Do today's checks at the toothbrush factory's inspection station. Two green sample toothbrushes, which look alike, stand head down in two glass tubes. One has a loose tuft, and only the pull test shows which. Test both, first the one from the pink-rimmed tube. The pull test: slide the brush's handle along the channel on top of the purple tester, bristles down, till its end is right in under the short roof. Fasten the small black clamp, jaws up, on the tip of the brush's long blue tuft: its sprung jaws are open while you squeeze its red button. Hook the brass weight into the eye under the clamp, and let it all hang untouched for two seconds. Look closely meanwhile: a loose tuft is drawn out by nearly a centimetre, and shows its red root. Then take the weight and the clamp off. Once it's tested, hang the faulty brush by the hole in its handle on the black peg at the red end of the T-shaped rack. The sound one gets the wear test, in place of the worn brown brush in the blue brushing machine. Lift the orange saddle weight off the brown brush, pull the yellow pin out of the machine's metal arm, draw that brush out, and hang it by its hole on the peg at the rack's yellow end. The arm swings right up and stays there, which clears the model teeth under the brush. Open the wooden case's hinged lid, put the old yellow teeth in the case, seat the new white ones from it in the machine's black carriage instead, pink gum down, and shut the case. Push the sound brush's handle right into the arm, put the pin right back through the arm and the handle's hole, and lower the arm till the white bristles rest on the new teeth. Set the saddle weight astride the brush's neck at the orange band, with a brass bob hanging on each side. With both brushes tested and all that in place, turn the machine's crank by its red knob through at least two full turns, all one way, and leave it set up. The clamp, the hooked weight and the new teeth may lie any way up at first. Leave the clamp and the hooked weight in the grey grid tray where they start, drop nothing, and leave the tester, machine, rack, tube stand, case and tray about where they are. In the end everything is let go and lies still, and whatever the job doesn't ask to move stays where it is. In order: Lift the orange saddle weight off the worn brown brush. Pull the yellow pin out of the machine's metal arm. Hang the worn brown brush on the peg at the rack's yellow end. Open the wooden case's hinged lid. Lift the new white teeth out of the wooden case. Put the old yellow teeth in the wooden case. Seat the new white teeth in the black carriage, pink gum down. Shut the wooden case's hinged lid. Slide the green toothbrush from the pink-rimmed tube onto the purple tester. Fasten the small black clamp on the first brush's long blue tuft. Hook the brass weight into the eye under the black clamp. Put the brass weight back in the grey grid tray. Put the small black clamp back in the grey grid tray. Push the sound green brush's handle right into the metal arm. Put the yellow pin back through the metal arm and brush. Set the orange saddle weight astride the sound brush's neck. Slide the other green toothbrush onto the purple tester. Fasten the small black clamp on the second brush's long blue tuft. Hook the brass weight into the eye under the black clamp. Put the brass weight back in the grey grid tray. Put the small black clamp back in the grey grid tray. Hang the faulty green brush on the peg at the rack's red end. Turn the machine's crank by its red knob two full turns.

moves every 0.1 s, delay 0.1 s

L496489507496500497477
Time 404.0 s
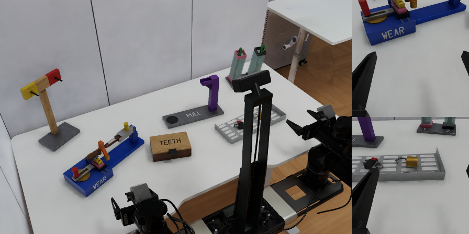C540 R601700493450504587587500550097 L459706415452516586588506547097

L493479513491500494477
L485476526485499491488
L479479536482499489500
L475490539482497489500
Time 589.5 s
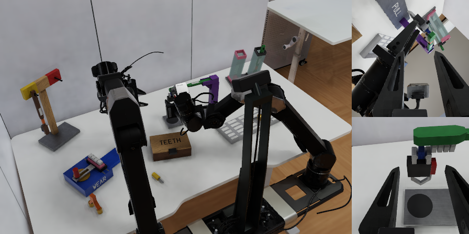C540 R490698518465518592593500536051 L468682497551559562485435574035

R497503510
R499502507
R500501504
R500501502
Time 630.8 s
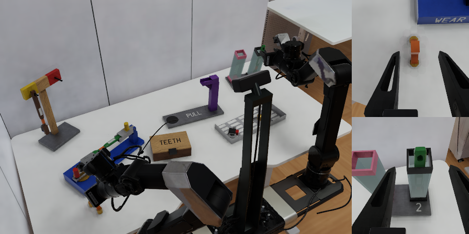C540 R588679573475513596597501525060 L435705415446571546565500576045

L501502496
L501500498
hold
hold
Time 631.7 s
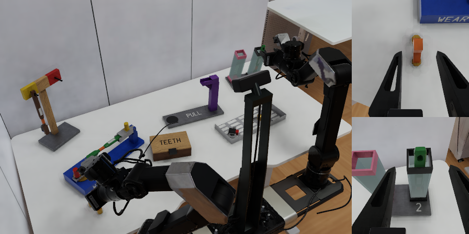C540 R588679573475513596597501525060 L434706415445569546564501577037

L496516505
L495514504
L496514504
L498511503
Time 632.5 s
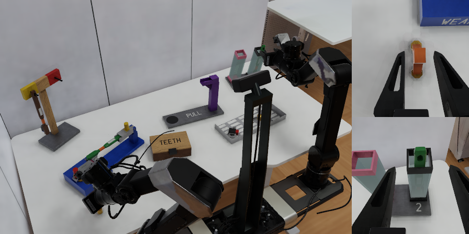C540 R588679573475513596597501525060 L431714418446570547565499576034

L497508503
L499506502
L500504501
L500503500500499499471
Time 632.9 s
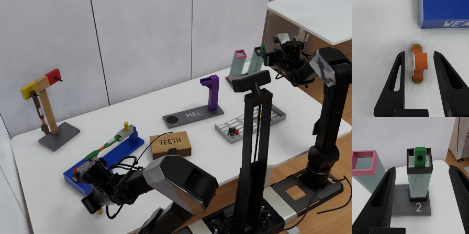C540 R588679573475513596597501525060 L430715419446570547565499576034

L500502500500499499471
L501502500499500499485
L500502500499500499494
L500502500500500499494
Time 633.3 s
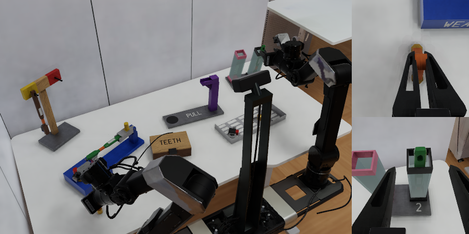C540 R588679573475513596597501525060 L429715419446570547565499576012

L501502500500500500494
hold
hold
hold
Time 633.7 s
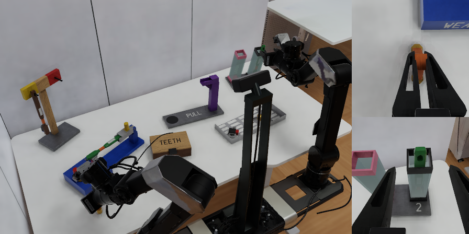C540 R588679573475513596597501525060 L429715419446570547565499576012

hold
hold
hold
L500488499
L500475499
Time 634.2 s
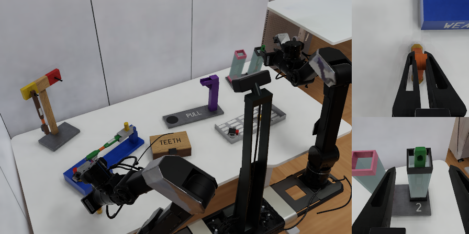C540 R588679573475513596597501525060 L430715419447571546565499576012

L498464500
L493455503502500505490
L493467503502500506490
L494482503502500505490
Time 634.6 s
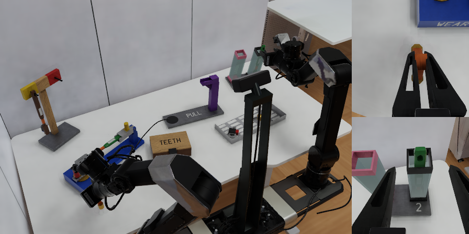C540 R588679573475513596597501525060 L431705419449573545565498576012

L496491502502500504490
L496492501501500503490
L496492501501500503490
L496492502501500503490
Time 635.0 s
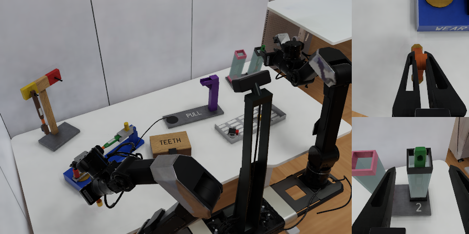C540 R588679573475513596597501525060 L431705418449573545565498576012

L496493502501500503490
L497495501
L499498500
hold
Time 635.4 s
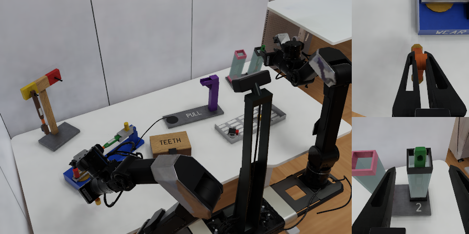C540 R588679573475513596597501525060 L430704419447571546564499576012

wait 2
L503491515
L506482529
L509478540501505500490
L508483539500505499490
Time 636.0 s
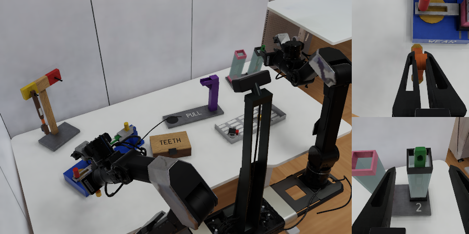C540 R588679573475513596597501525060 L431697426444569546563499578012

L507486538499503499490
L506493528498503498490
L504495529498503498490
L501495531
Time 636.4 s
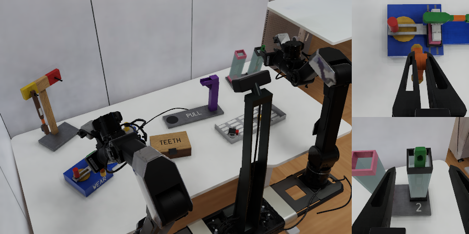C540 R588679573475513596597501525060 L433692437446570546564498577012

L502493539
L502498529
L501499528
L500498527498500500490
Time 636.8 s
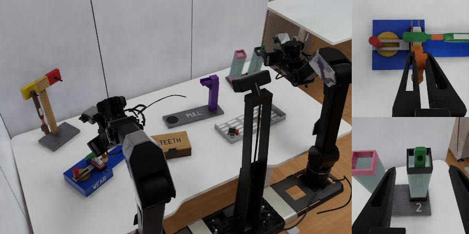C540 R588679573475513596597501525060 L433688448446570547564498576012

L500496528
L501500524
L501502514
L498507510
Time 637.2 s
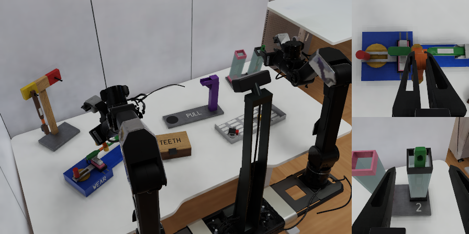C540 R588679573475513596597501525060 L433686458446570547565499576012

L496510507
L495510507
L496511505
L496511505
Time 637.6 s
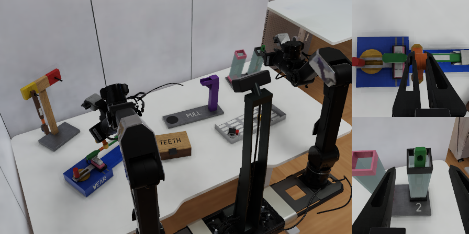C540 R588679573475513596597501525060 L432687461446569548565498576012

L496510504
L496510504
L496510504
L498508502
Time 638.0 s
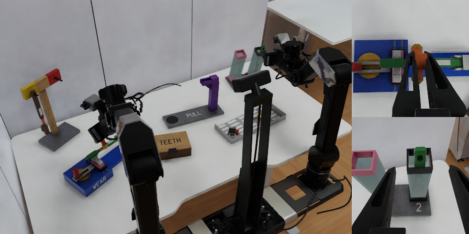C540 R588679573475513596597501525060 L430689463446569548565498576012

L499506500
L500504499
L500504499
L500504499
L500504499
L500503499
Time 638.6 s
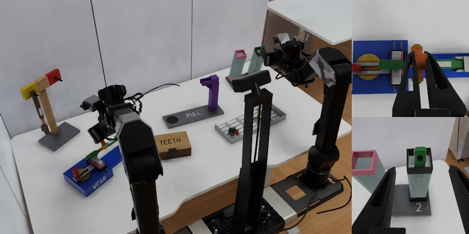C540 R588679573475513596597501525060 L430690463446570547565499576012

hold
hold
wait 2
L500508500
L500516501
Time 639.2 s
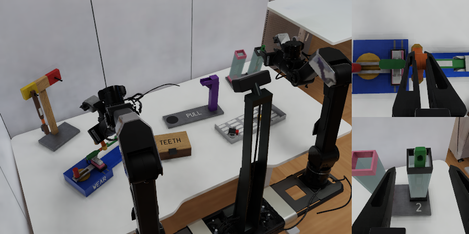C540 R588679573475513596597501525060 L430691463446570547565499576012

L501520501
L501517501
L502514501
L501510501
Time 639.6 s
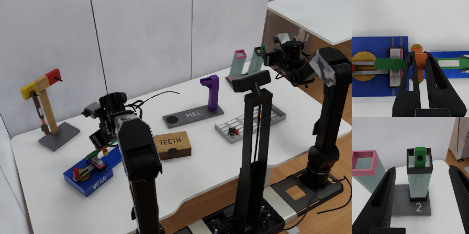C540 R588679573475513596597501525060 L430697463446570546565499576012

L501509500
L501508500
L501506500
L501506501
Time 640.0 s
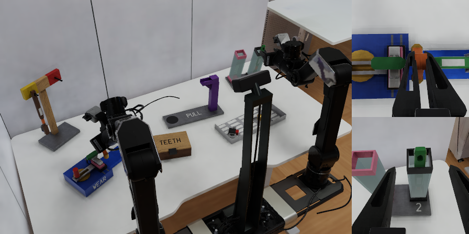C540 R588679573475513596597501525060 L430701463446570546565499576012

L500506501
L501505501
L501502501
hold
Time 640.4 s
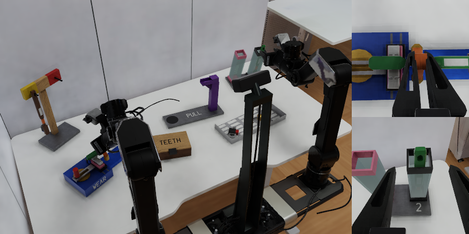C540 R588679573475513596597501525060 L430703463446570546565499576012

L501500501500500499522
L501500501500500499522
L500500501500500500516
hold
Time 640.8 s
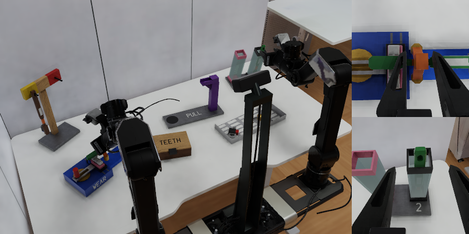C540 R588679573475513596597501525060 L430703463446571546564499576032

hold
hold
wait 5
R498502507495499499478 L505493496
R496505515491499498478 L509486492
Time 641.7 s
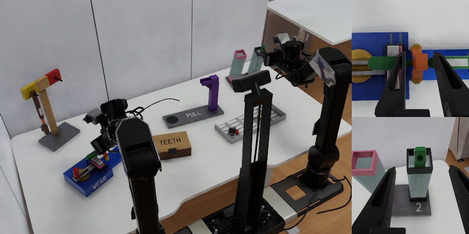C540 R587680574474516595597501526050 L431703463447571546565500576033

R498501512494500499488 L507487494
R498501512495500499500 L506485495
R497503513494500499500 L507487493
R497503514495500499500 L508487493
